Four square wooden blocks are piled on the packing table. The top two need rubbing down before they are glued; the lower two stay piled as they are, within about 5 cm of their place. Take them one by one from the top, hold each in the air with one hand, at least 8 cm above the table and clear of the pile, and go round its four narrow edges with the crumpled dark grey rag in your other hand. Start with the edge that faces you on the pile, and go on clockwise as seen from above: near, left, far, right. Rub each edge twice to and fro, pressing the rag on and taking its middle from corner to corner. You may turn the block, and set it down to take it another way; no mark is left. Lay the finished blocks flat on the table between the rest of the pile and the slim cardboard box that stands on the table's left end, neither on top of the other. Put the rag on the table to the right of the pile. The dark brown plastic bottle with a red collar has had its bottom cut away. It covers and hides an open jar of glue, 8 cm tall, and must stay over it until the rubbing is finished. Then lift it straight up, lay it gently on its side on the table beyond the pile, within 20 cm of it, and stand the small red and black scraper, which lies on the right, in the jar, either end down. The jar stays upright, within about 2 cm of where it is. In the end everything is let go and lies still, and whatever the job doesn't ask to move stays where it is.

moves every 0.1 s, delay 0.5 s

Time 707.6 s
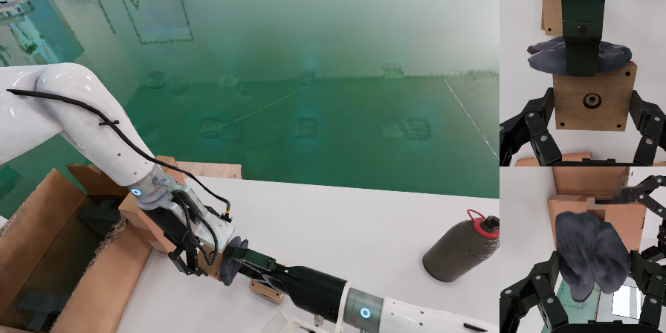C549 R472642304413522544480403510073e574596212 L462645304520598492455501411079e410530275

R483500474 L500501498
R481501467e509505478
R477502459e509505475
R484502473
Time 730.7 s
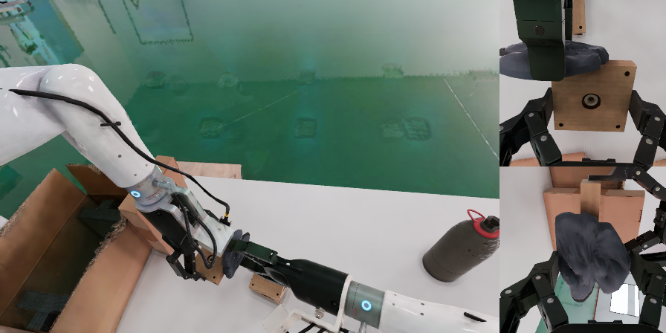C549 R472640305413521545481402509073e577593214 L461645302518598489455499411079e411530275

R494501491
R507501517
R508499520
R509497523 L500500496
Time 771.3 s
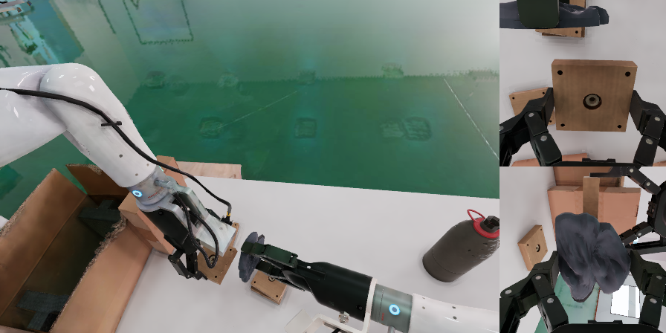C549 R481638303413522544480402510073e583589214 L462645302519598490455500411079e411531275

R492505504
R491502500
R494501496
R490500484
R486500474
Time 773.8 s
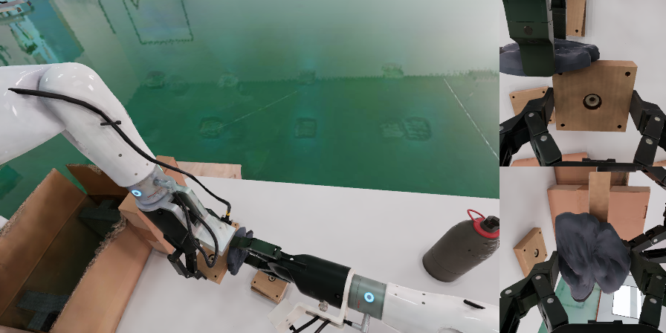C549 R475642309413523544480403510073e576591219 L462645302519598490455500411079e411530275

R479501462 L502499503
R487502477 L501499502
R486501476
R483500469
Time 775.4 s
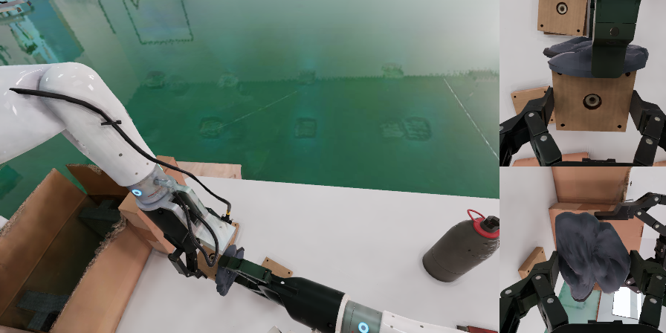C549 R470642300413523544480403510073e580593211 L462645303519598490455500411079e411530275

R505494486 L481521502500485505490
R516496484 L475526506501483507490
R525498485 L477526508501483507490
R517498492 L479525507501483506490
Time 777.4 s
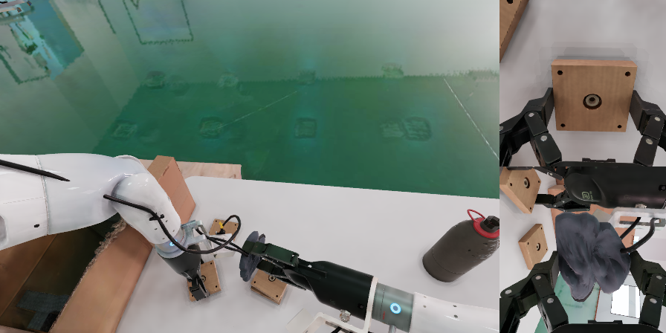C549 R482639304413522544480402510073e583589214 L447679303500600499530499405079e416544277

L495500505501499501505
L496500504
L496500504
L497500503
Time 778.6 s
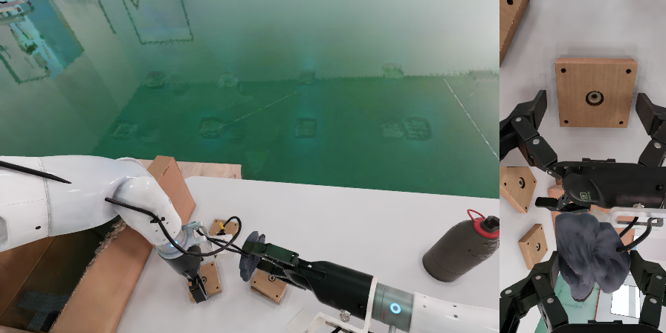C549 R482639304413522544480402510073e583589214 L447679304500600500529500404093e416544277

L501498501500544500500
L500499501500548500500
L500500500500547500500
L499500499500547500500
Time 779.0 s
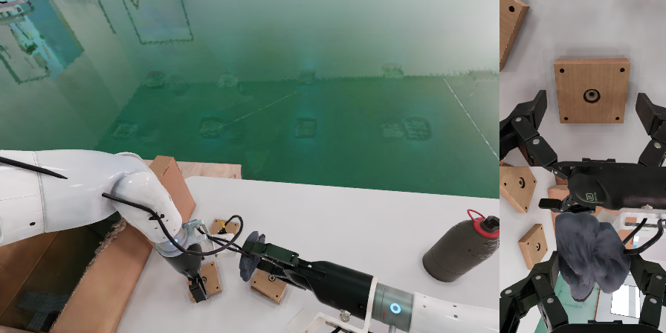C549 R482639304413522544480402510073e583589214 L448677303500600500527500404093e416542277

L499500499500548500500
L499500500500548500500e497508498
L499500500500548501500e498508498
L498501500500526501500
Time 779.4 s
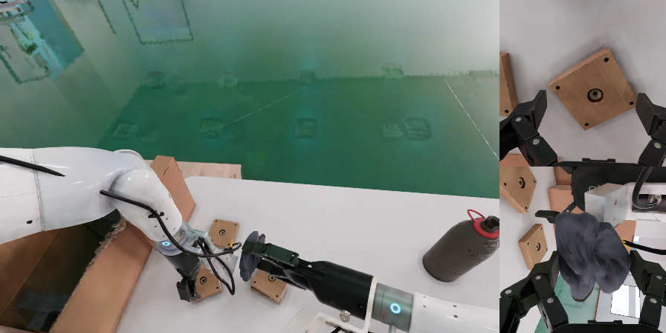C549 R482639304413522544480402510073e583589214 L448676304500600500465500406093e415542277

L499501500500504500500
hold
hold
hold
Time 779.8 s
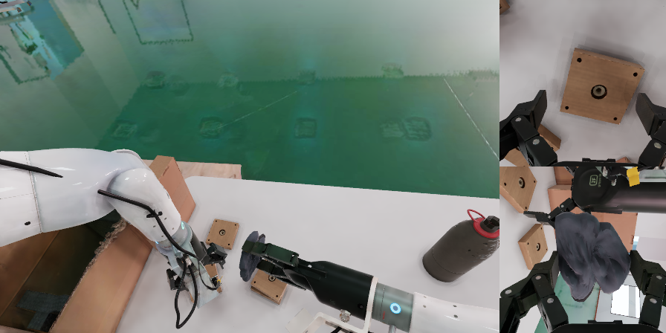C549 R482639304413522544480402510073e583589214 L448676304500600500410500456093e414543276

hold
L497500498
L494501495
L495509497
L497517499
L499515499
L500509499
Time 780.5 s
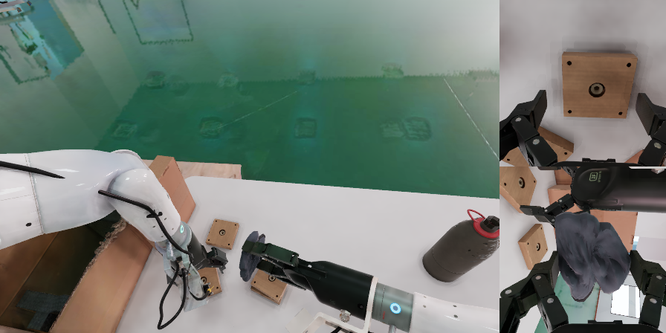C549 R482639304413522544480402510073e583589214 L448676303500600500405500468093e414544276

L500504501500501500460
L500502501500501500460
L501500500500500500460
L501500499500500500460
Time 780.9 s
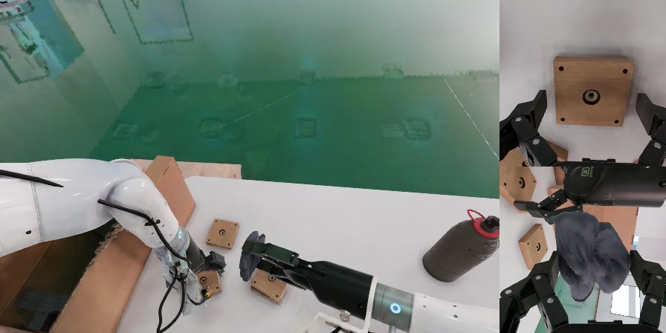C549 R482639304413522544480402510073e583589214 L446680302500600500405500468093e413546275

L501500499500500500460
L501500500499500500460
L503485500499494499490
L504469499498489497490
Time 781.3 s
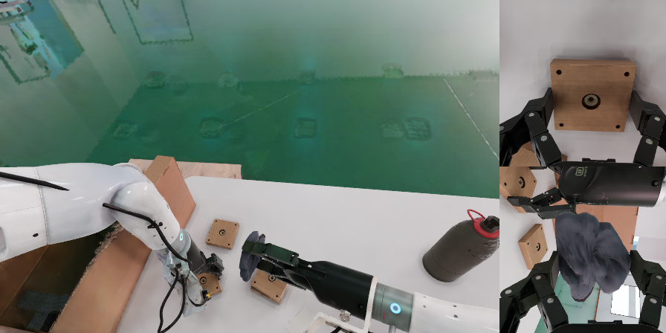C549 R482639304413522544480402510073e583589214 L446681303500600500405500468078e414547275

L505466502498485496490
L504472503498482496490
L508474501497482496490
L508472501496481496490
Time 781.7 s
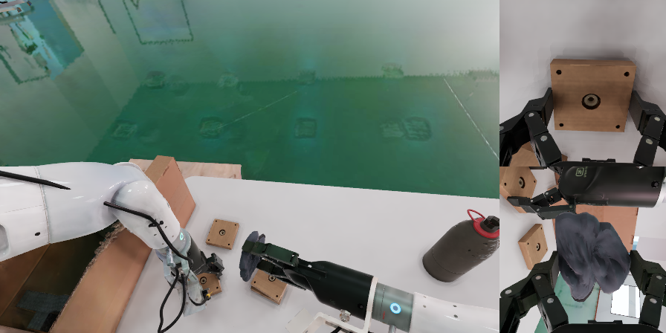C549 R482639304413522544480402510073e583589214 L447681302500600500406500467079e413547275

L511471501496482496490
L512471501496482497490
L515470502495482497490
L516470502495483497490
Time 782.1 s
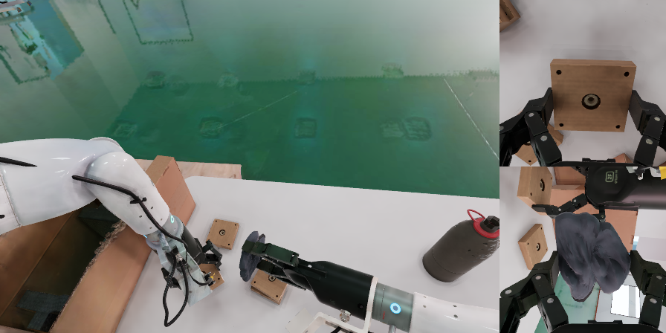C549 R482639304413522544480402510073e583589214 L449669302506600497416504446079e410541274

L519469501495483496490
L520468500495483496490e504491502
L512480501497490498490
L504494501
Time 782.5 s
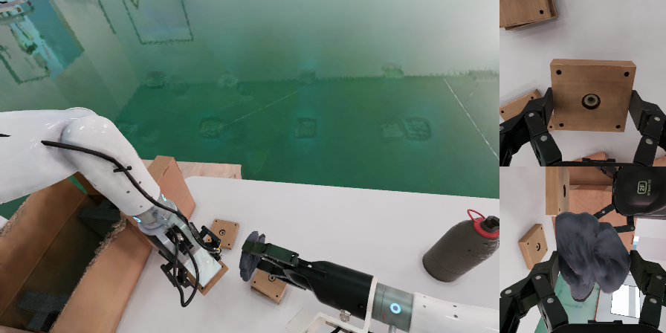C549 R482639304413522544480402510073e583589214 L454658302512599493434503425079e409535274

hold
hold
hold
R487503506
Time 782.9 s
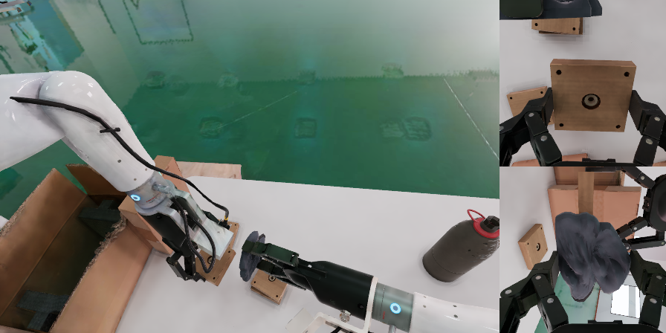C549 R482639304413522544480402510073e583589214 L461646302519598490454500411079e410531275

R474507513
R480506510
R490505505
R494506504
R493503499
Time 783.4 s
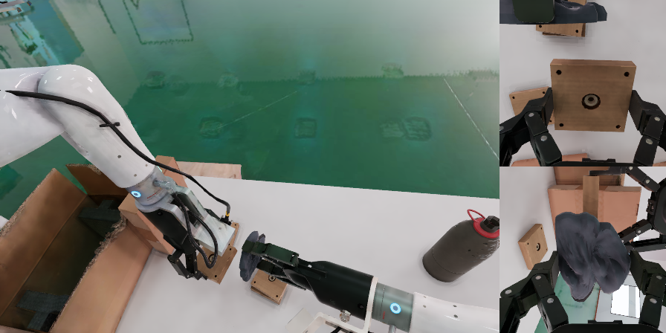C549 R481639304413522544481402510073e583589215 L462645302519598490455500411079e410531275

R495503495
R492503483 L502499499
R487502472 L503499499
R482503464 L503499500
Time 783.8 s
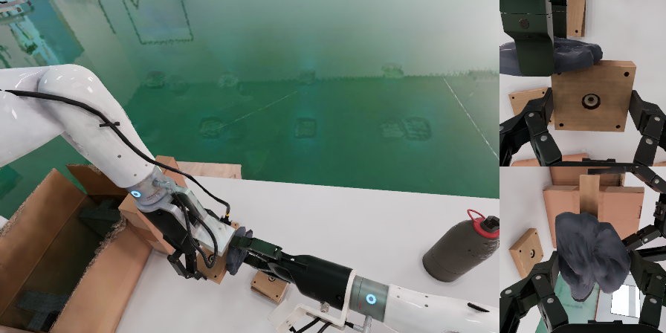C549 R474640308413521544481402510073e577591218 L461645302519598490455500411079e410531275

R482503463 L503499501
R484503469 L503499501
R485503471 L503499501
R484503468 L503499501
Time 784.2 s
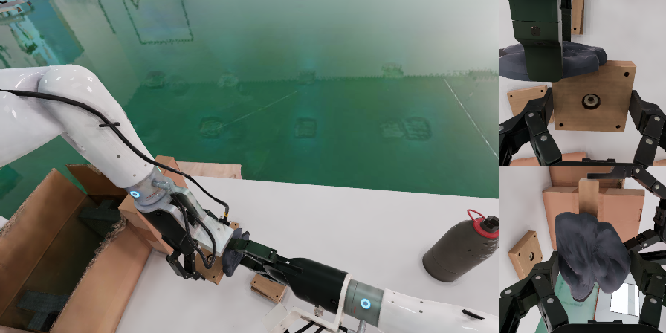C549 R472640305414521545481402509073e578592215 L461645302518598490455499411079e410531275

R495503489 L503499501
R508503516 L503499501
R510501520 L502499500
R510499523 L501499497e501495500
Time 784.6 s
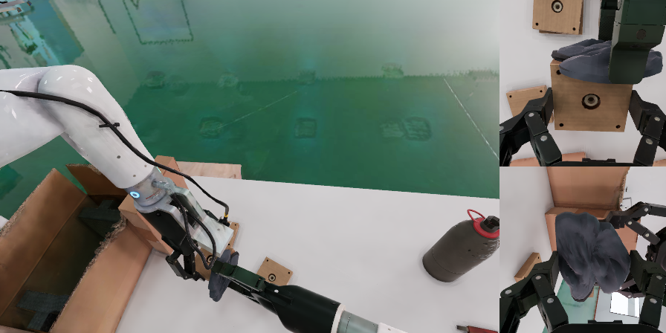C549 R466640294414521545481402509073e581594206 L461645302518598490455499411079e410531275

R512499527 L500500497e501495500
R517499537 L501500497
R509498522 L501500496
R509497522 L500500497
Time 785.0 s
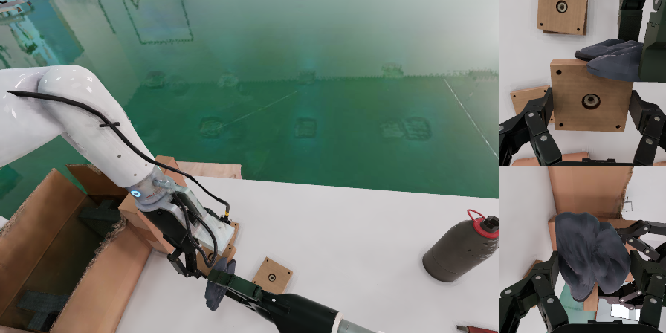C549 R465641292413522544480402510073e581594206 L461645303519598491455500411079e410531275

R512498529 L500500497
R510497525 L500500497
R494497495 L500500497
R485497475 L500500497
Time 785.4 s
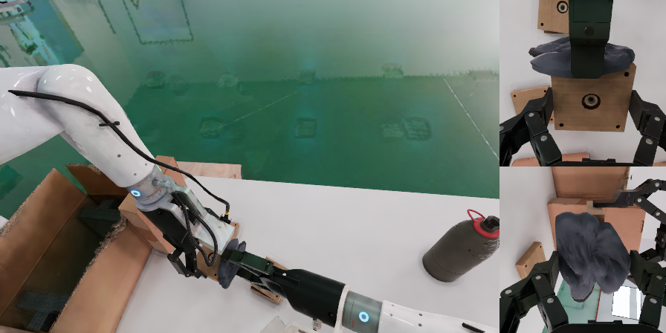C549 R471641302413522544480403510073e578592214 L461645303519598491455500410079e411530275

R487498478
R486501474 L503499502
R483502468 L503499502
R479503460 L503499502
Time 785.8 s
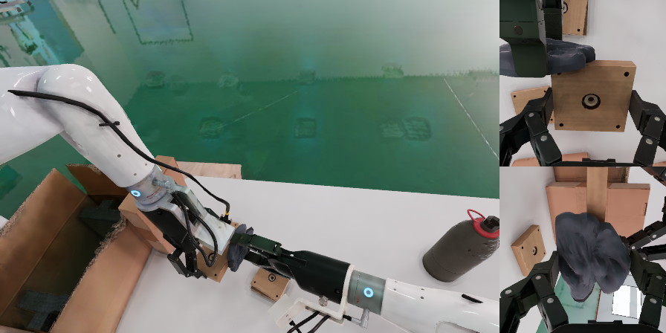C549 R474641310413522545480403510073e575590220 L461645303519598490455500411079e411530275

R486503473 L503499503
R486502473 L503499503
R483501467 L503499503
R485502473 L503499503
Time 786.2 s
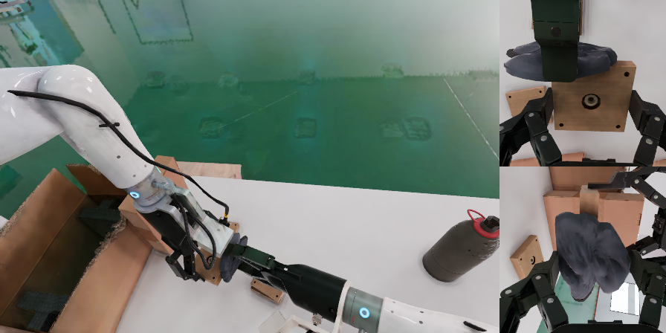C549 R470640302414522546481402509073e579593212 L461645301518598489455499411079e411530275

R500503501 L503499503
R511502522 L503499503
R509501519 L501499501
R510499523 L500500497
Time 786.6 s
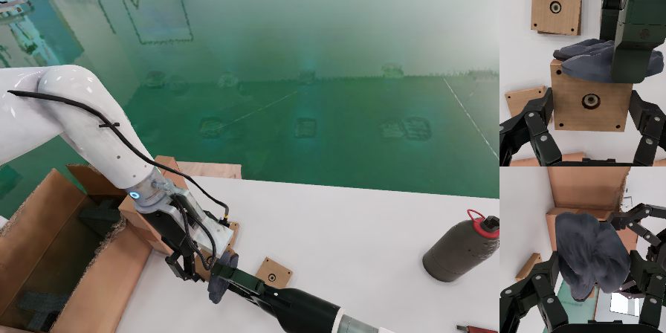C549 R465640292414522546481402509073e581595205 L461645301518598489455499411079e411530275

R512499528 L500500497
R517498537 L500500497
R509497523 L500500496
R509497523 L500500497
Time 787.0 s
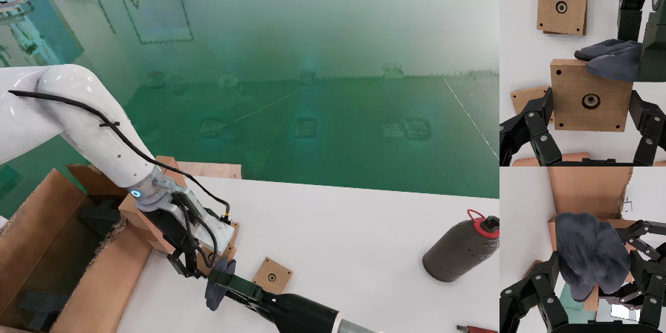C549 R466641292413522544480402510073e581594206 L461645303519598491455500411079e411530275

R512498530 L500501497
R510497526 L500501497
R506495502 L491511498499493503490
R507494487 L482522499499485506490
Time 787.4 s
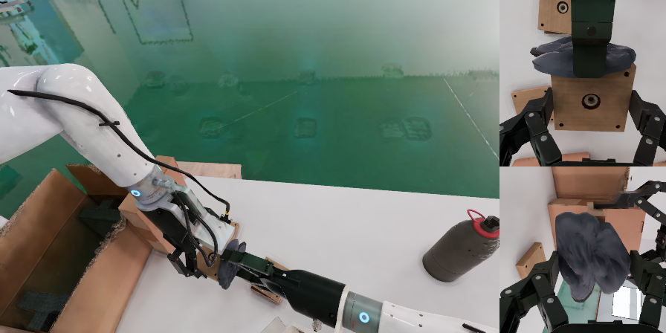C549 R471641302413522544480403510073e578592214 L462645303519598491455500411079e410530275

R517494483 L475528503500483507490
R527498485 L471527508501483508490
R519500492 L474527507501483507490
R507501497 L477526506501483507490
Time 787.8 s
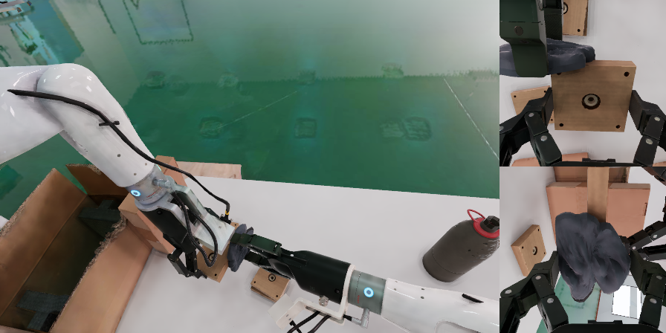C549 R475641310413522544480403510073e576590221 L462646302519598490457500410079e410530275

L478526505501483507490
L480525506502484507490
R502501500 L483525506503483507490
R502501500 L485525506503483507490
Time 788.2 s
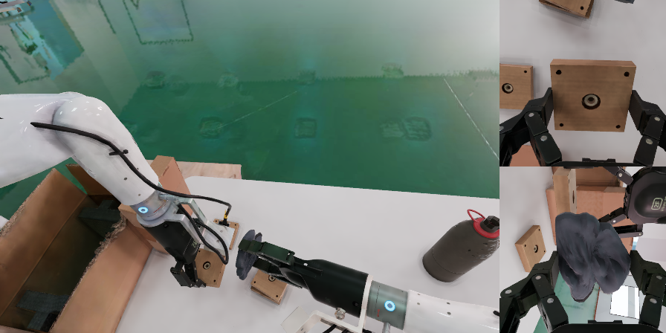C549 R481638304413522544480402509073e582589215 L456655302514599493481495402079e410533275

R502502500 L487528505502485506490
L488529505502487506490
L489519505502493504490
L492515505502499502490
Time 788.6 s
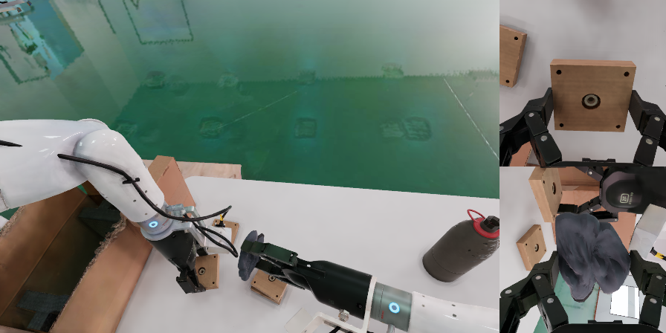C549 R481638304413522544481402509073e583589214 L450665302507600496509495401079e411536275

L492516506
L491512504
L492507505
L492506506
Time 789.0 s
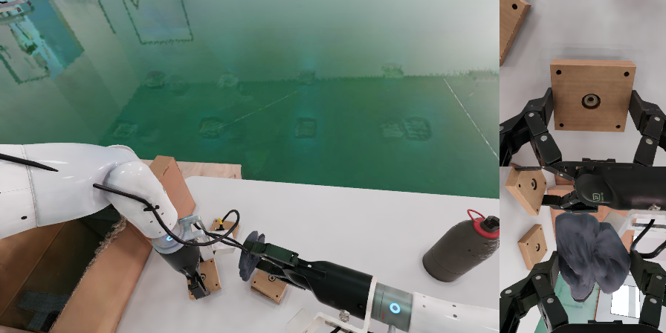C549 R482638304413522544480402510073e583589214 L448675302502600498531498405079e415541277

L492504506501501502517
L492502506501501502517
L492501505501500502514
L492501504501500502505
